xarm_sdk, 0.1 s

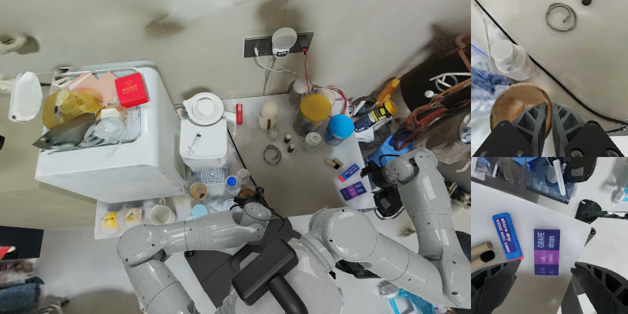R -10 -538 102, 0 0 -100, -96 27 0, 68. L 225 -149 84, 32 -35 -88, -82 -57 -8, 2. Camera 124 19 1033, 28 -21 -94, -61 -79 0
right.set_servo_cartesian([-10.1, -537.6, 102.4, -179.7, 0.0, -105.4])
right.set_gripper_position(735)
left.set_servo_cartesian([225.4, -149.4, 84.5, -175.1, -27.8, -57.6])
left.set_gripper_position(23)

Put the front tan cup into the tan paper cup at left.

right.set_servo_cartesian([-10.1, -537.6, 102.4, -179.8, 0.0, -105.3])
right.set_gripper_position(737)
left.set_servo_cartesian([225.2, -150.6, 106.3, -175.0, -27.9, -57.7])
left.set_gripper_position(0)
